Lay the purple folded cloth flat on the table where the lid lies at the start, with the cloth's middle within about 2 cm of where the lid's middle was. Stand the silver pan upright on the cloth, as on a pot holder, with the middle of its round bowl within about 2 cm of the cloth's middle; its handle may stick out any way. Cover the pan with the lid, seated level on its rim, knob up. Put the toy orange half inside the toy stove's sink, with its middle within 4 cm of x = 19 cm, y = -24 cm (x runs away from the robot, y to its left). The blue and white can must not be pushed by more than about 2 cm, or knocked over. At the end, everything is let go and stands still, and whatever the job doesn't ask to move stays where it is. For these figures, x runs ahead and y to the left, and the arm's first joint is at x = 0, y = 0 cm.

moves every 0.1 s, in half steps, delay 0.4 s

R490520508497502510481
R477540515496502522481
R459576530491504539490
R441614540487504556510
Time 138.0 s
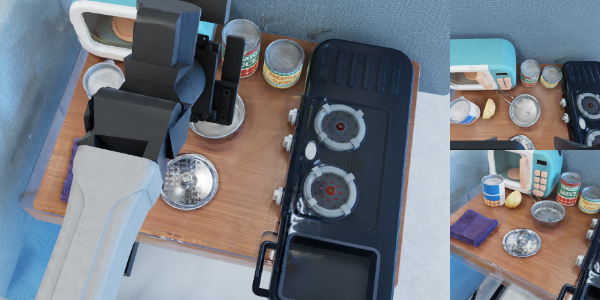C567 R492660337518568571597498477073

R426646544483504570500
R415654545483504578500
R415640547489502578500
R417620552496502576500
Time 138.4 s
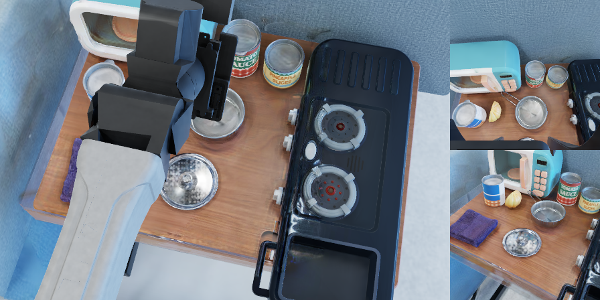C567 R489663340513569571597507475056

R434590546500502562500
R446566539503500551500
R464532525505500535500
R478516513504500522500
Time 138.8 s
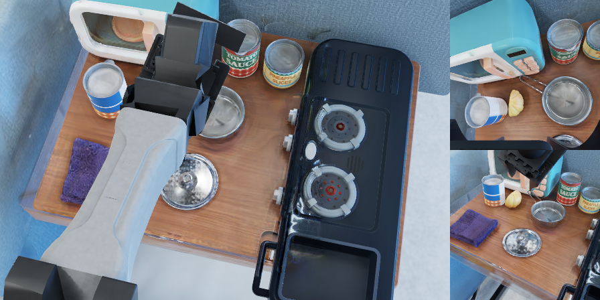C567 R478686346489577563589536471055

R487510501501500513500
R493514496497500510500
R494520490494500507500
R495520488494500507500
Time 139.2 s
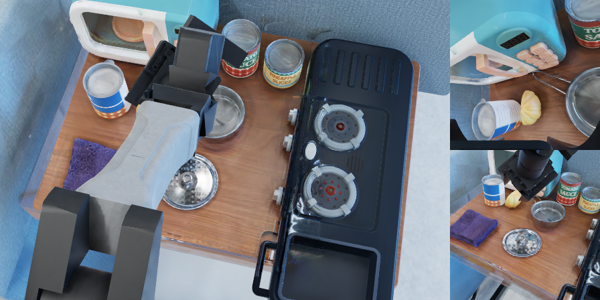C567 R471696352473572563578555471055

R495522488493500504500
R497520489493500504500
R498512493
R499504496
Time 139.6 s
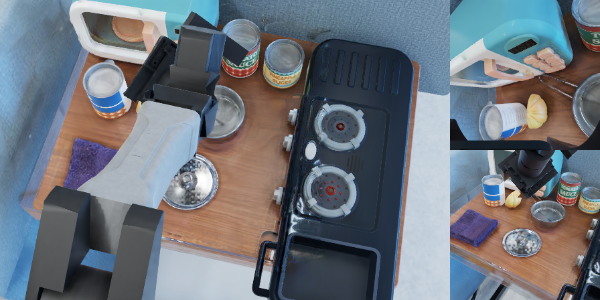C567 R470694353471570565577558472055

hold
hold
hold
R499518512500502500500
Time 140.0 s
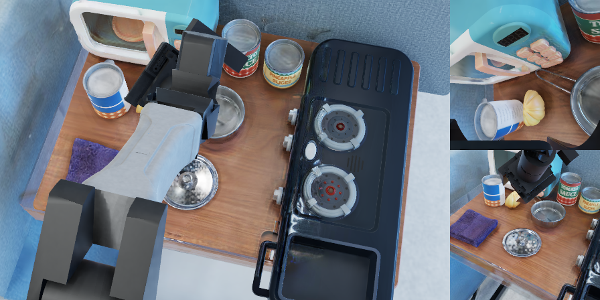C567 R470697352469571563575559471055

R495536526500504500500
R495544532
R497542534501506498500
R495530534505506495500
R496524538508506494500
R498524539508506494500
R500526537505506495500
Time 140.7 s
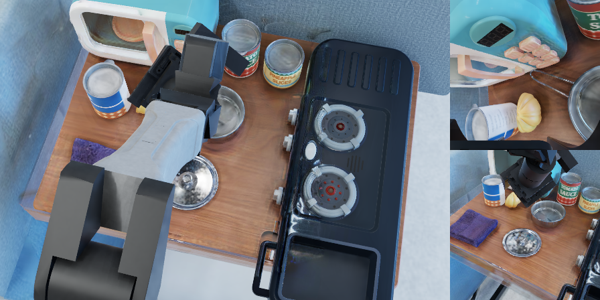C567 R470703354469572562574559468055

R502518530504506495500
R504504524505504495500
R502492521508502494500
R502490521508502494500
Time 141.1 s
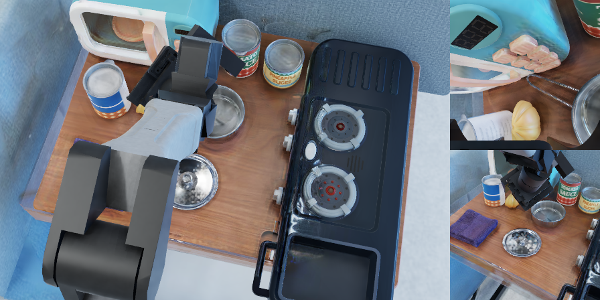C567 R468708357470572563573560467055

R502492517506502493500
R502492517505502495500
R502492515505500495500
R503492511
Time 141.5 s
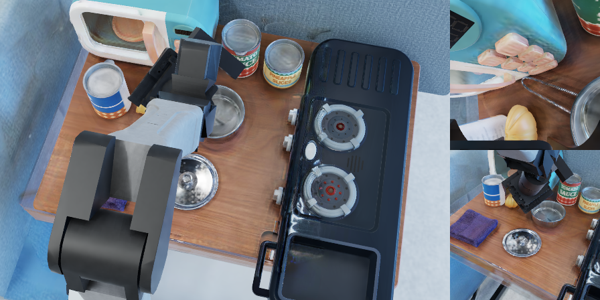C567 R469710358470572563573560466055

R504494509
R502494507
R500496506
R499498504
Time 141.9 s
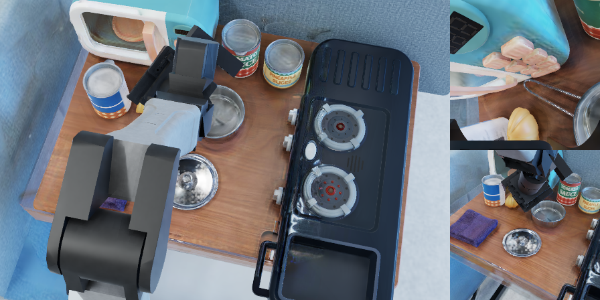C567 R468710359472572564573559466055

hold
hold
hold
hold
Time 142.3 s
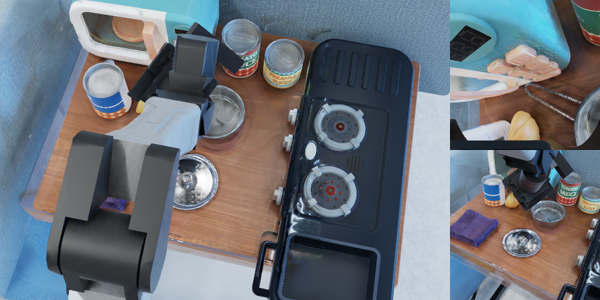C567 R469709361473571565574559467055

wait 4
R501500498498500499460
R501500498498500499460
R501500498498500499460
R501502496498500499470
R499502496498500499471
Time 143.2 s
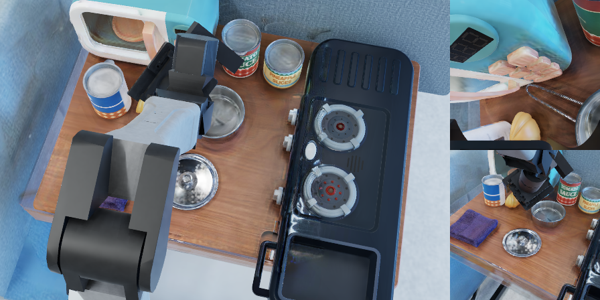C567 R469709361473571565574559467048

R501502496498500499471
R501502496
R501502496
R501502496
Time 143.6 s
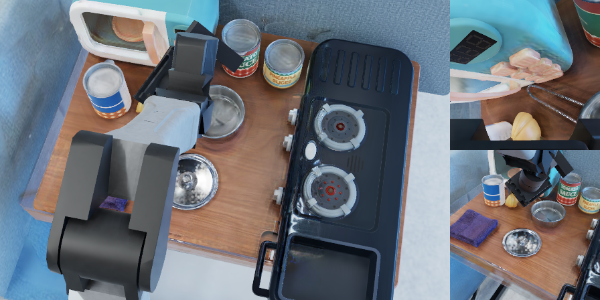C567 R469709361473571565574559467030

R499502496
hold
R501502496
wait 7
R502478492
R504454485
R516418465499502498490
R525380455503504497490
R548366436506508491490
R568376419506512487490
R586418397497516481490
R596460385488518476490
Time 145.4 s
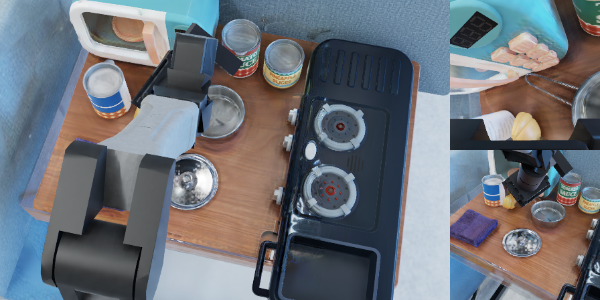C567 R469703354473575560574556464030

R602492378480520474490
R603510373478520473490
R605514373478520473490
R606510376479520471490
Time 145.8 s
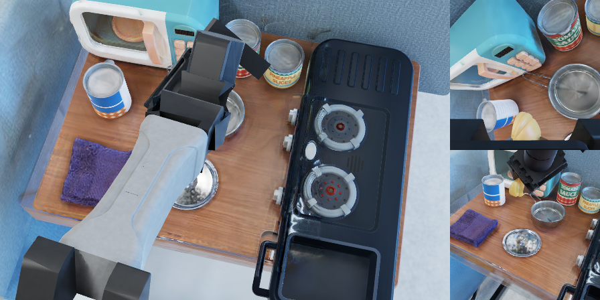C567 R482685342486575565575551458030

R607506380479520469490
R609504382479518469490
R609506382479518471490
R610506385479516471490
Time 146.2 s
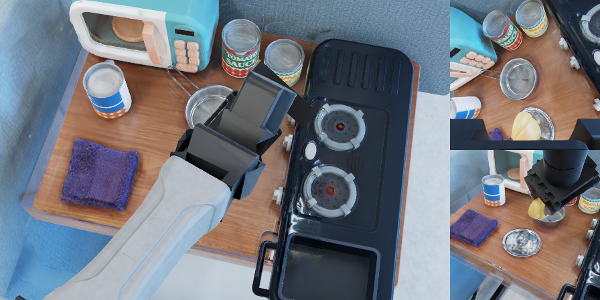C567 R498685324502582557574537444030

R616508395479516471490
R622510403479514471490
R610546432484508475490
R600576461490504476490
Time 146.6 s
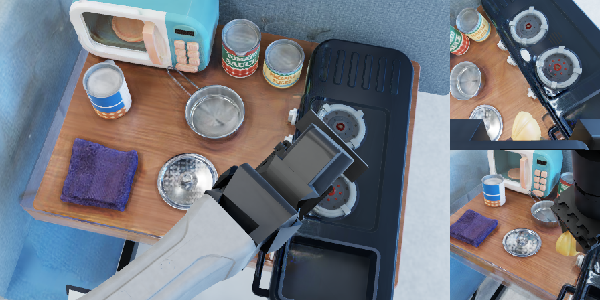C567 R515686305520587545568521430030

R575584489498500479490
R553580502503498482490
R545554510507498481490
R546534513510500480490
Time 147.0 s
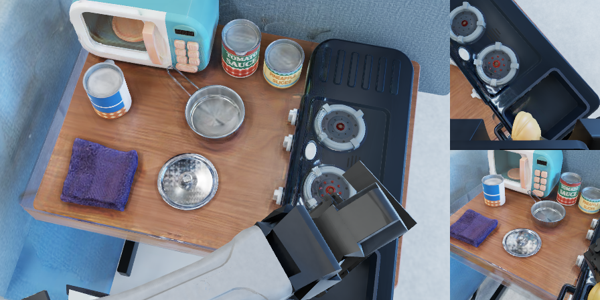C567 R530691288531590531562506421030

R541514515509500482490
R536504514509500484490
R528502512508500488490
R522502510507500489490
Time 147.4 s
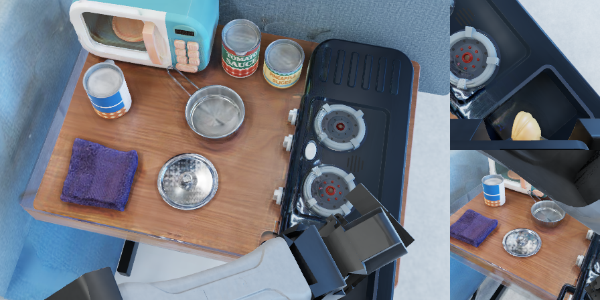C567 R533705286531591527563502422030

R518502509506502491490
R517502507506502493490
R515502506505502495490
R511502505505502495490
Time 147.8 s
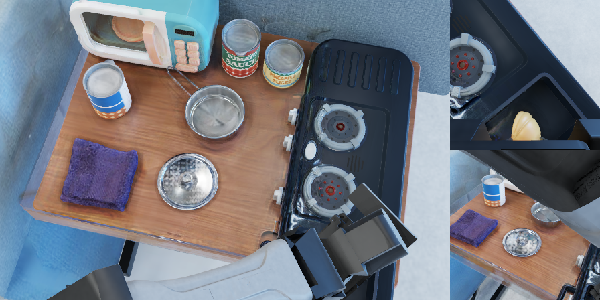C567 R536706287535589529563501423030

R505500505
R501500504
R497500503
R495500503
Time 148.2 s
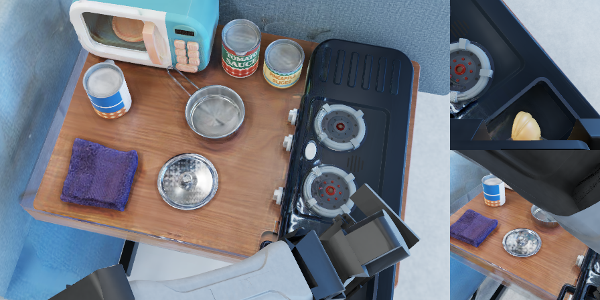C567 R538706287537588530563500422029

R495500503
R495500503
R495500503
R496500501
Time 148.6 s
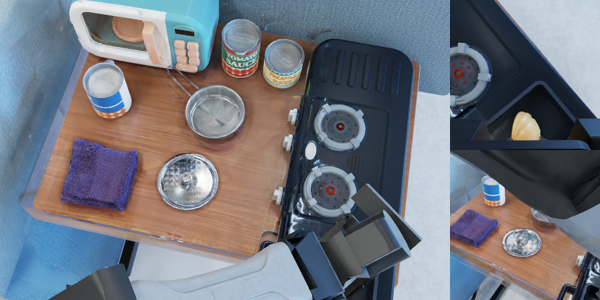C567 R539706287539587531563500422029

R496500501
R496500501
R496500499
R496500499499500502519
R496500499499500502519
R496500499499500502519
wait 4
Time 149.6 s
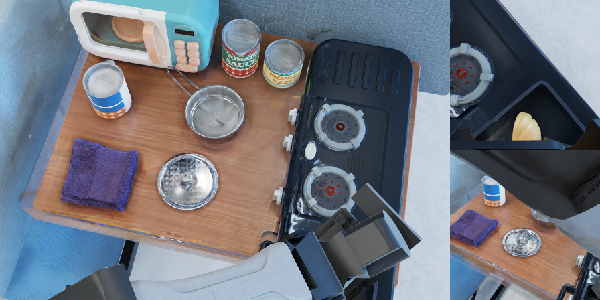C567 R538706288538587532563501422048

hold
hold
hold
R502472499
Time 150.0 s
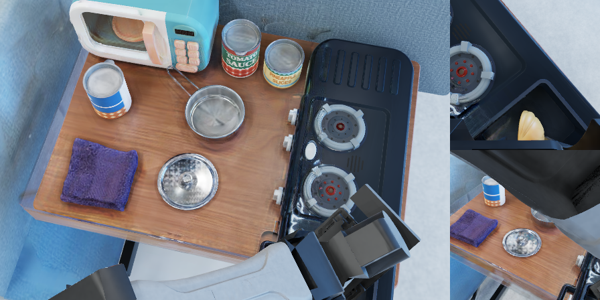C567 R538706288537587532563501422047

R502444499
R478412519498500499500
R458386538
R414420566496502501500
R376470576494504509500
R355514576488510515500
R354532570487516517500
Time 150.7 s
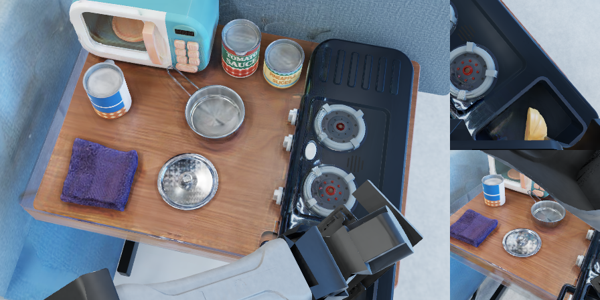C567 R536700289536588531563501422047

R362532566486522513500
R369530570489524511500
R377532572489526509500
R385524579492526506500
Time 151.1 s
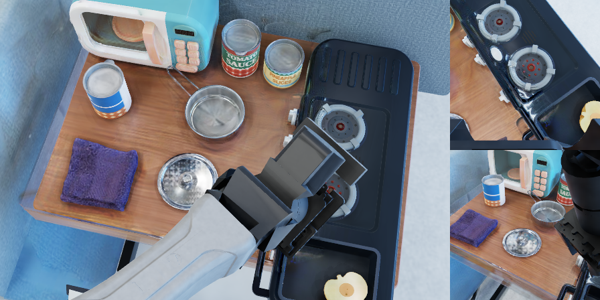C567 R517693304532589532569501427047

R414508574499524502500
R437500566504522501500
R470494542504520499500
R494492523502516499500
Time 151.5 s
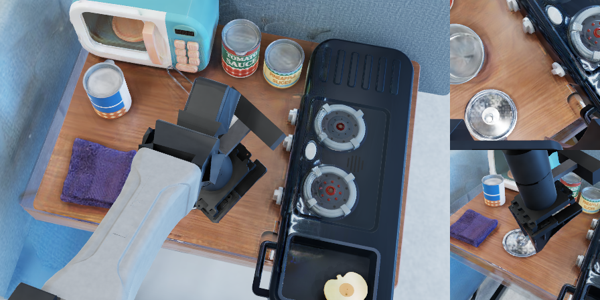C567 R492700315525594522568499427047

R503492513503510497500
R503492511503506497500
R503492513
R503492513
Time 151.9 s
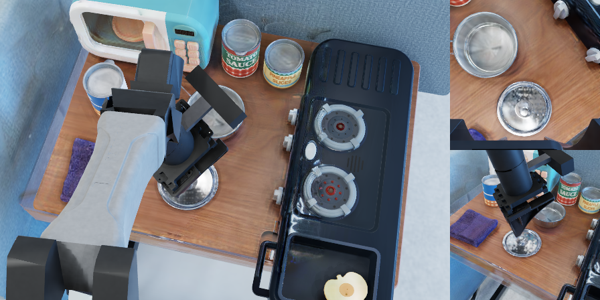C567 R481701323525595519563499422047

R503494513
R502498509
R499500504
hold
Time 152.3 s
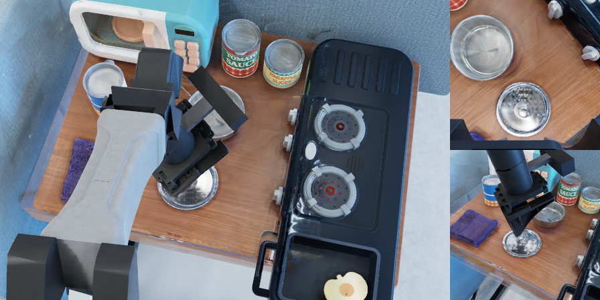C567 R482701323526595518560499420047

hold
hold
hold
hold
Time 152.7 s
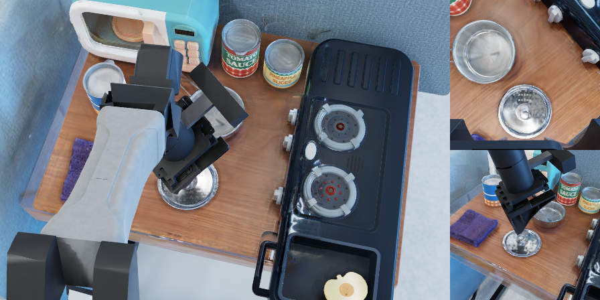C567 R482700324527594519560499420047

R507520506500500500492
R512540509500500500492
R517560513
R521572508
R520566503
R515552504
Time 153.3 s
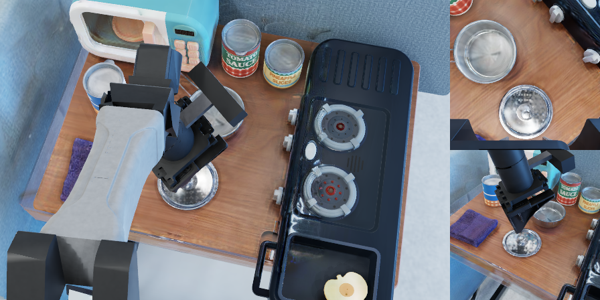C567 R482701325527594519560499420039

R509530505
R506516502
R504510495
R503510488
